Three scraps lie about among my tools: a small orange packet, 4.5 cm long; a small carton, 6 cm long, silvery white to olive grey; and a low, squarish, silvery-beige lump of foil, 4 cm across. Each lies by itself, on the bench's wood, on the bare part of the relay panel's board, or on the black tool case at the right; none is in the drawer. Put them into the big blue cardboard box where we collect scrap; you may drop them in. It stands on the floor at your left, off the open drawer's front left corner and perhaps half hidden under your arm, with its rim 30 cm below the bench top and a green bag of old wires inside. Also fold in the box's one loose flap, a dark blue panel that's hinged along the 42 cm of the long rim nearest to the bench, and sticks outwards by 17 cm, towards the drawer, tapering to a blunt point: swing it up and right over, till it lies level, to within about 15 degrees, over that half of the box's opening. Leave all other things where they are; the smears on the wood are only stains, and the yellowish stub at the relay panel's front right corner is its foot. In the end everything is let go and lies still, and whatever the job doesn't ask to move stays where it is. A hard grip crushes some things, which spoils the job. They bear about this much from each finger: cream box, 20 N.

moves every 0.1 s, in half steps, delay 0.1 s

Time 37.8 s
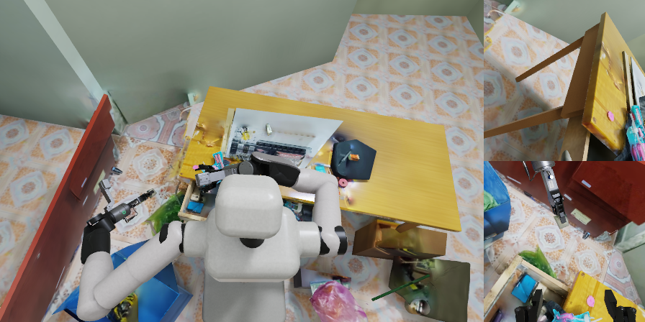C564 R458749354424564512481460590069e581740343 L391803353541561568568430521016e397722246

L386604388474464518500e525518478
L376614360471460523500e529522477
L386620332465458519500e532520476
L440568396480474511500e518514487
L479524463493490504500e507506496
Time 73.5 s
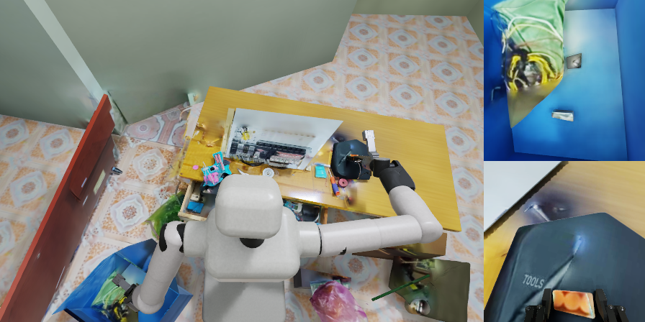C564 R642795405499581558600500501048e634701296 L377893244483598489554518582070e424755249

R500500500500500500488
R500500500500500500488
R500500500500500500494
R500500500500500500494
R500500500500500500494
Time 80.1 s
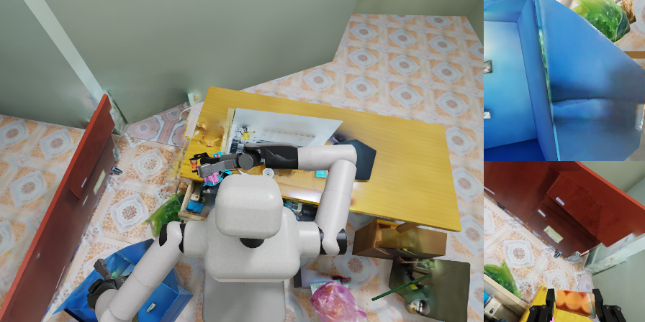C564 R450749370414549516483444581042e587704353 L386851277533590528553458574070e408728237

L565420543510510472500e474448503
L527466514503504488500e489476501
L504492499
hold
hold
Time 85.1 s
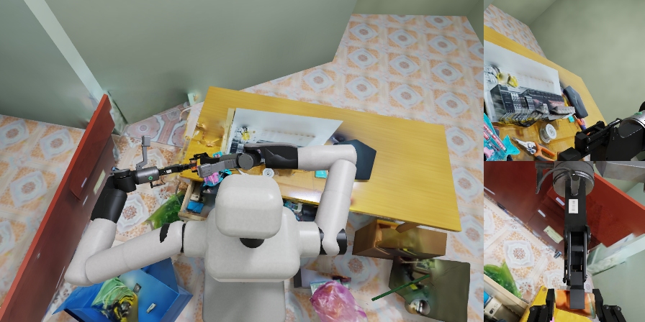C564 R450749370414549515483444581042e587704353 L453750371589526537541422454023e386717267

L500500500500500500494
L500500500500500500494
L500500500500500500504
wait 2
R500500500500500500530
R500500500500500500530
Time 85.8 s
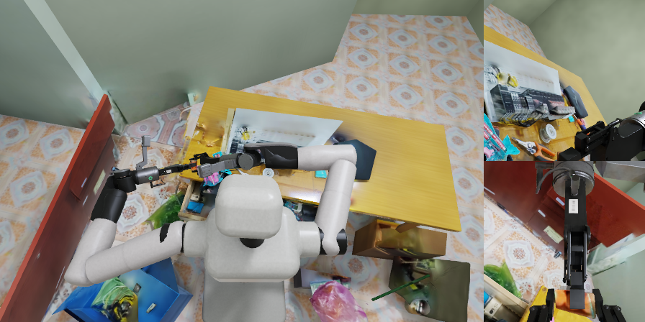C564 R450749370414549515483444581049e587704353 L453750371589526537541422454023e386717267

R500500500500500500522
R500500500500500500506
hold
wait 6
L478514510499490502500e505506491
L413558535495466509500e514518473
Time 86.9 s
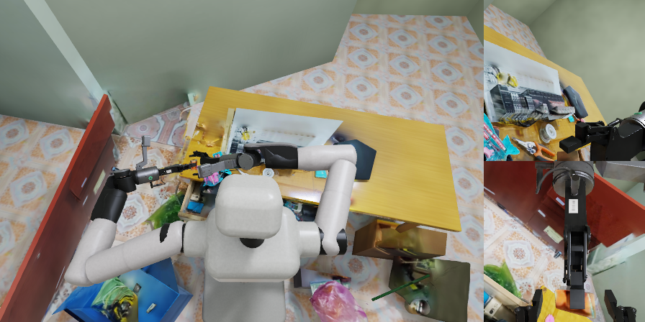C564 R450749370414549515483444581069e587704353 L453750371589526537542422454023e386718266

L319620552489436518500e527532449
L234682530480412526500e543542431
L318628502485442515500e530528452
L300652449477436516500e538528448
L234708384465414527500e557536433
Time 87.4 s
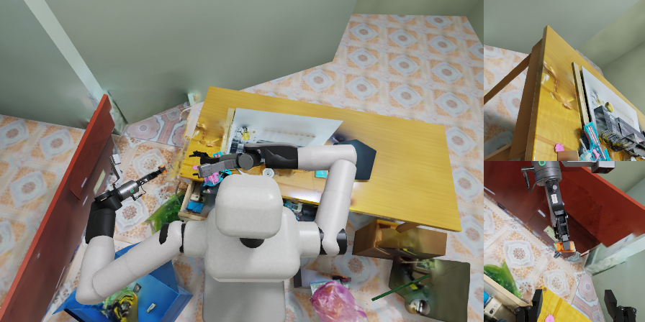C564 R450749370414549515483444581069e587704353 L405781377550545574571429495023e395725253

L301668389468434516500e545526446
L339656344467440513500e547522453
L326670292461434520500e556524449
L382634325468452512500e542516462
L432594354473466507500e533510472
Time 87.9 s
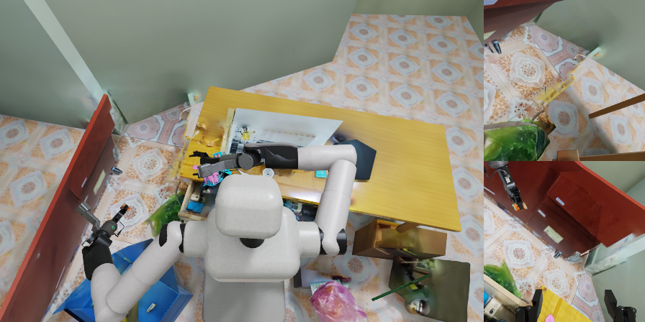C564 R450749370414549515483444581069e587704353 L360822341500571571568448552023e405731243

L446564389481474507500e524508480
L470546416487482502500e519506485
L496512478496496501500
hold
hold
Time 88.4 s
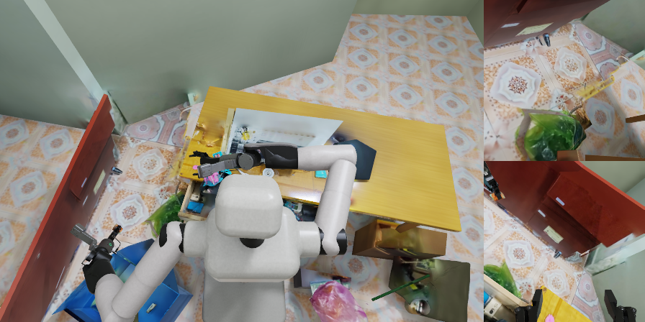C564 R450749370414549515483444581069e587704353 L352832323487578562561457567023e410733239

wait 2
L489514480498492501500e507506498
L464550436491474504500e521524498
L449602373482452505500e539548501
L465650315474436505500e556566508
L513682273465426500500e568578515
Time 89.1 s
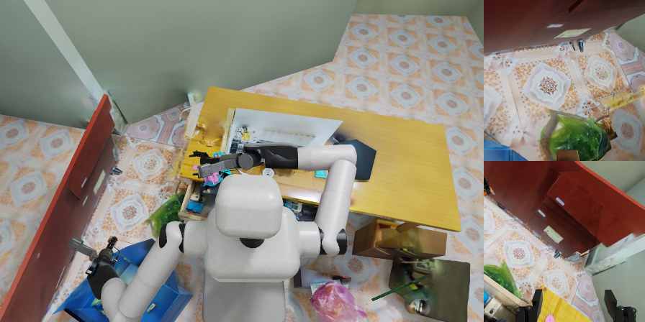C564 R450749370414549515483444581069e587704353 L343846305471582549545466583023e415739240

L575694259459426492500e576582526
L633684276456434487500e577578537
L664654312457446484500e571568541
L659612365465462484500e558552537
L609564425478478490500e537530525
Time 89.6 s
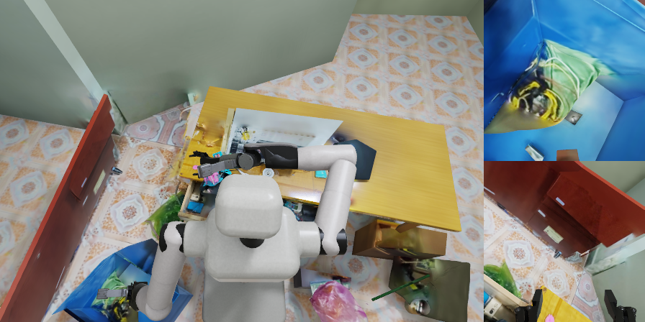C564 R450749370414549515483444581069e587704353 L367887250463593496492501600023e431756245

L547526474493492496500e515512513
L509506498
hold
hold
hold
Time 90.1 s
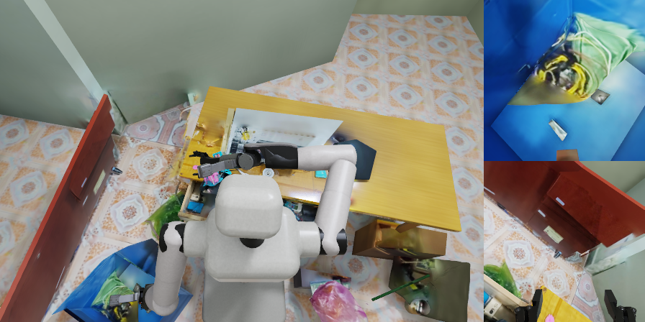C564 R450749370414549515483444581069e587704353 L377892244467594488486508599023e435759248

L500500500499500502540
L500500500499500502540
L501502502500500500538
L499502502500500500518
L499500502500500500507
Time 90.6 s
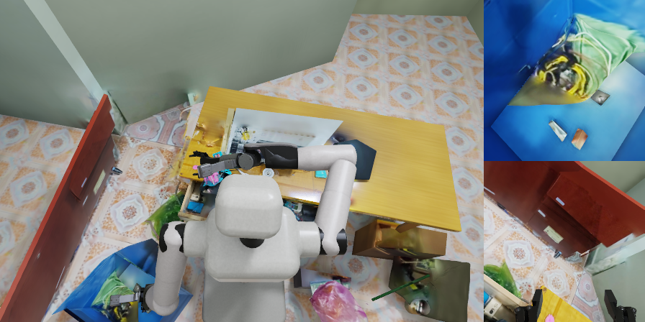C564 R450749370414549515483444581069e587704353 L377892244466593488485508599067e435759248

hold
hold
hold
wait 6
L494496500499502502500e499498498
L479482507496506505500e494490486
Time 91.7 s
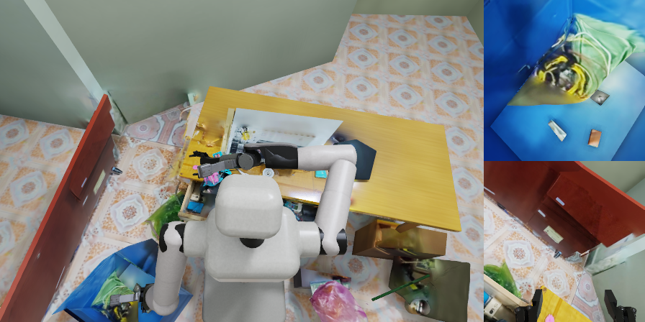C564 R450749370414549515483444581069e587704353 L377892244466593488486508599070e435758247

L464462517495512511500e489478472
L458446530496518515500e484466460
L471436535498520516500e483454451
L495432540496520513500e479446448
L524434540498520508500e479440448
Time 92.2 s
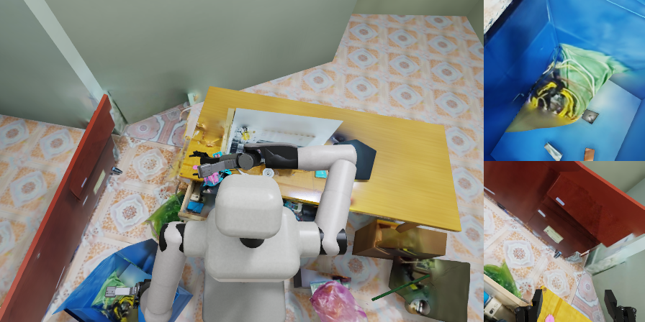C564 R450749370414549515483444581069e587704353 L369881250454588489496511599070e432751240

L554438538499516502500e478436452
L576442524498512499500e479436457
L591448516499510496500e481440463
L593456504498506491500e485446471
L578464497498502491500e487458480
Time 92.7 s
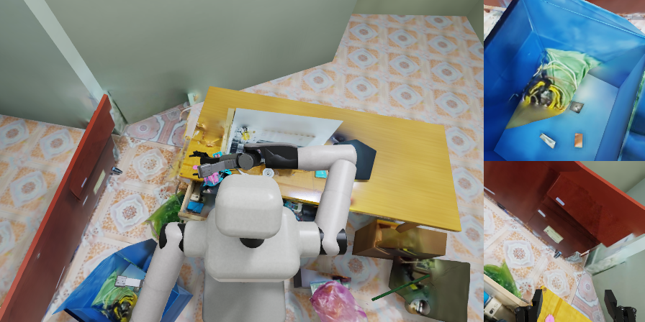C564 R450749370414549515483444581069e587704353 L384866257452587492506512599070e427738230

L549478497500500494500e491474489
L521492498e497490495
L504498499
hold
hold
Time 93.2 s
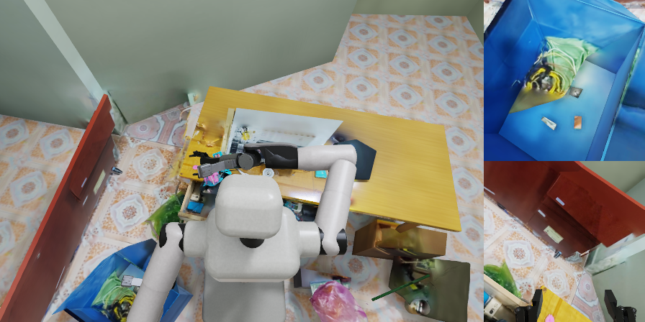C564 R450749370414549515483444581069e587704353 L392862256455589492507512599070e425733228

hold
L515500527502496499500e496508507
L556500595512486493500e483526524
L609492671523476484500e470548546
L647476698524474476500e464556560
L652464666516476471500e466550561
L612468609510486478500e475532545
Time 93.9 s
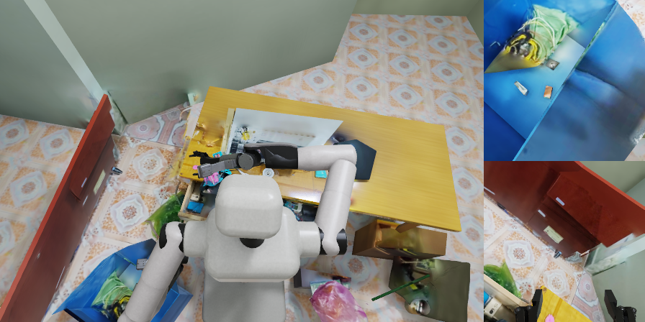C564 R450749370414549515483444581069e587704353 L414859283467594493489503599070e421740235

L550484552507496490500e488514521
L512496516
hold
hold
hold
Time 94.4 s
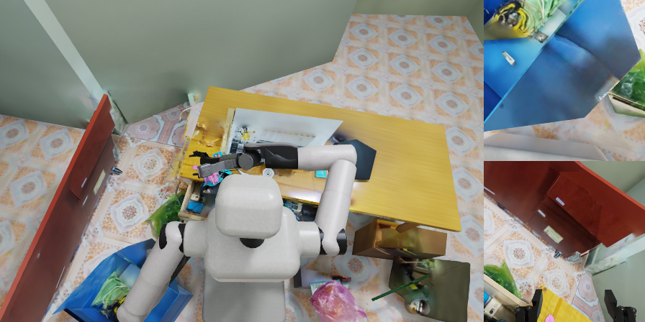C564 R450749370414549515483444581069e587704353 L425856293475597496485500599070e419744241

L494528500499498510494
L488556497496494522494
L493574496493492523488
L494574498496492522488
L490572499496492522488
L488572497494494521488
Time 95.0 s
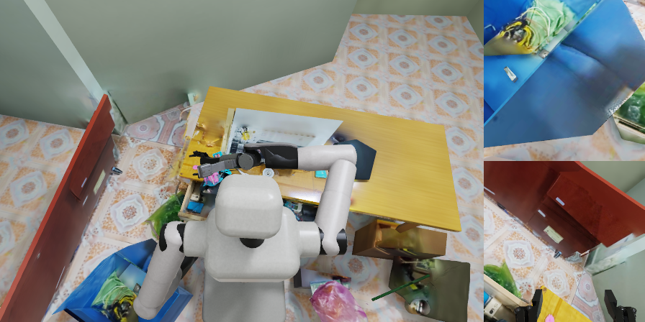C564 R450749370414549515483444581069e587704353 L421870292458590491480500598055e427755247

L484570498495494517488
L480570496496494515488
L469562493496494513488
L459552490497496512488
L455512489498498506488
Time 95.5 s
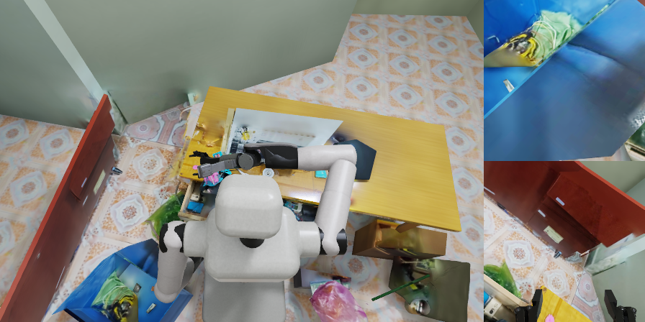C564 R450749370414549515483444581069e587704353 L415886290446583486476500597034e437765258

L458478488499498502488
L469448491500500500488
L486434490500500500488
L488430490500500500490
L484432483500500500492
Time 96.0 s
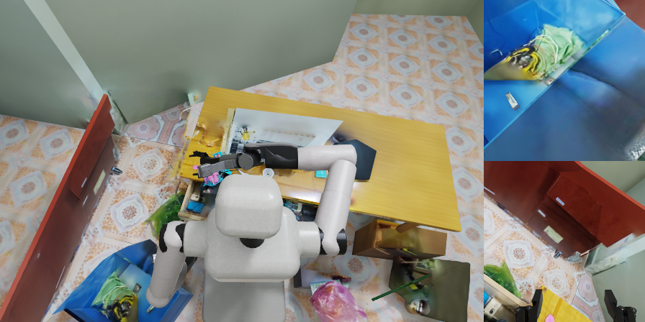C564 R450749370414549515483444581069e587704353 L408877288445582485474500597013e432761254

L474436476501502498494e469452448
L468440466501502496495e472446446
L459448455501500496500
L454454451501500496500
L447462452501500496500
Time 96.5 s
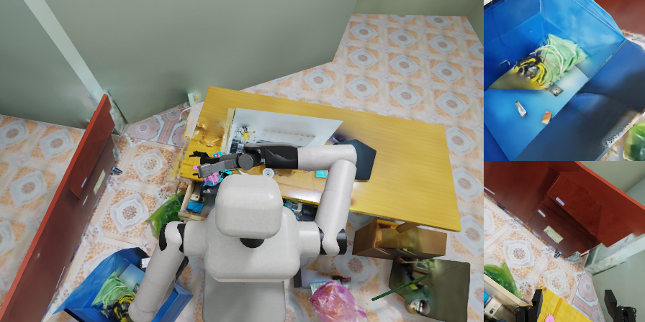C564 R450749370414549515483444581069e587704353 L402863281448584486475500597000e423749242

L448470448500500494500
L447480445500500492500
L444486442502500492500
L444496440502500494500
L445504437500500494500
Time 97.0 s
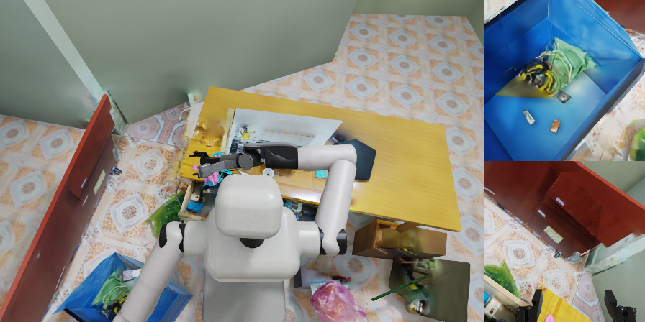C564 R450749370414549515483444581069e587704353 L390859270454588489475499597000e418736234

L447514437500500492500
L449520440500500494500
L454532441500498494500
L459540447500498494500
L465546457502498494500
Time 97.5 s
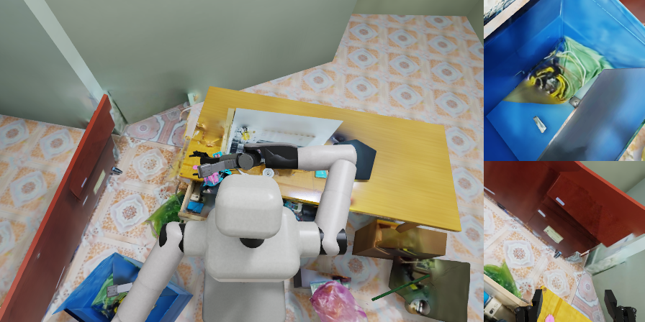C564 R450749370414549515483444581069e587704353 L380864256461592490475500597000e418732232

L472546467
L482538476501498498500
L492534485
L495532488499500496500
L498528491
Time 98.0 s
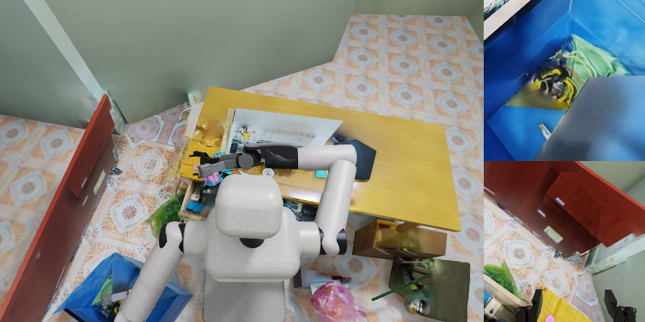C564 R450749370414549515483444581069e587704353 L374874249464593491475500597000e418738235

L498522493
L499514498
L501512498501500498500
L501514498
L501516496
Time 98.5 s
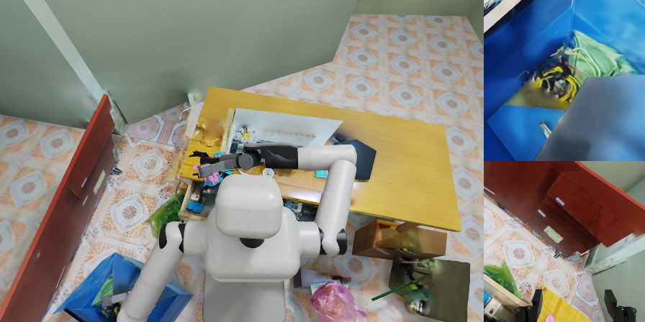C564 R450749370414549515483444581069e587704353 L373878248465593491475500597000e419741238

L501516496501500498500
L501516496
L501512496
L502506499
L504502499
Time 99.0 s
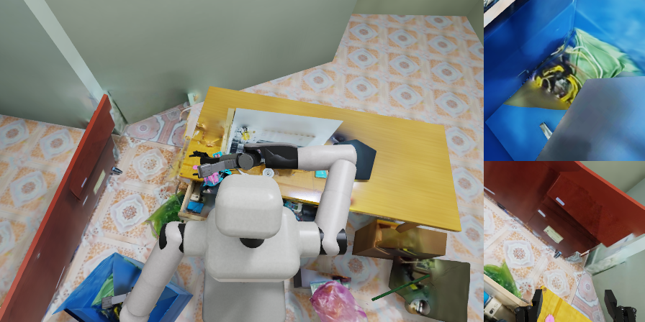C564 R450749370414549515483444581069e587704353 L373881247466594491475500597000e419743239

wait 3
L502472501501500498540
L500442500501500498540
L493412496500500500540
L495400495499500502540
L495396496499500502529
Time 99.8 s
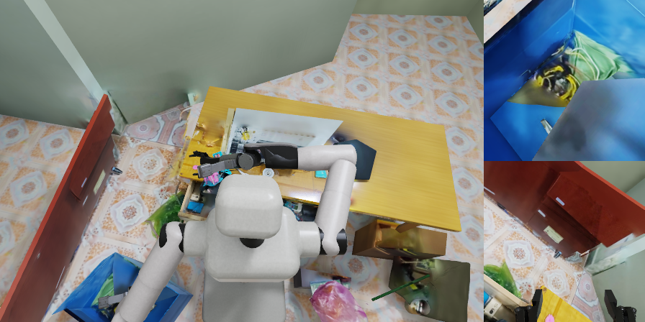C564 R450749370414549515483444581069e587704353 L374869248467594491475500597048e417733234

L497396497500500500516
L495434496
L495474495
L497496497
L498498501
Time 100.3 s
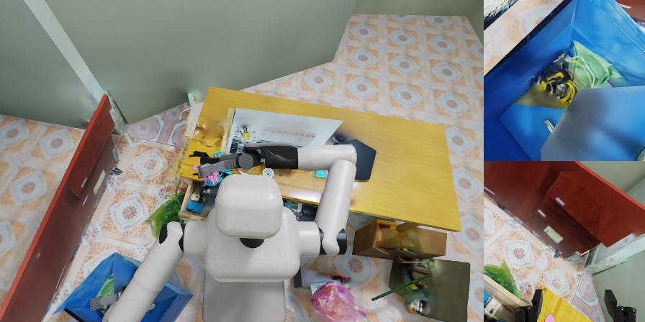C564 R450749370414549515483444581069e587704353 L374854247467594491475500597070e415719228

hold
hold
hold
hold
hold
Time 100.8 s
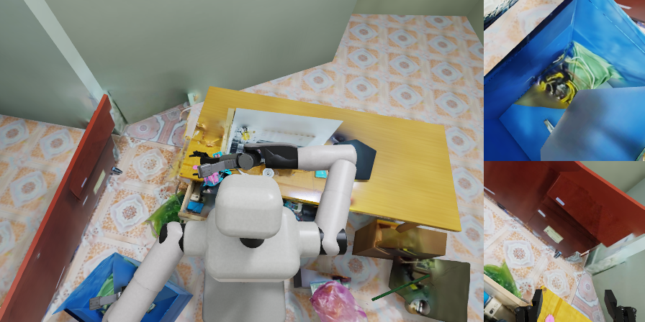C564 R450749370414549515483444581069e587704353 L373853247467594491475500597070e415718228

hold
hold
hold
hold
hold
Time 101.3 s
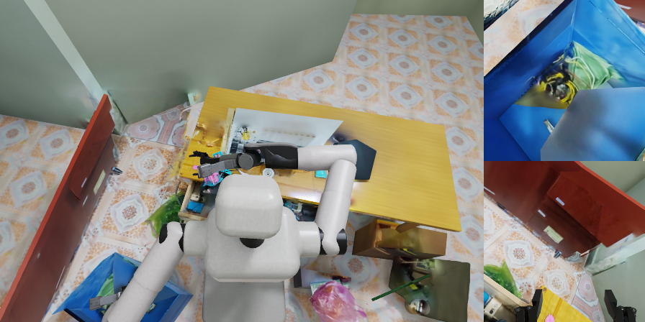C564 R450749370414549515483444581069e587704353 L373853247467594491475500597070e415718228

hold
hold
hold
hold
hold
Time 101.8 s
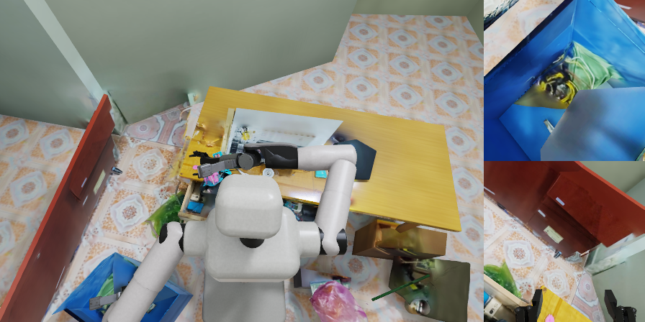C564 R450749370414549515483444581069e587704353 L373853247467594491475500597070e415718228

done
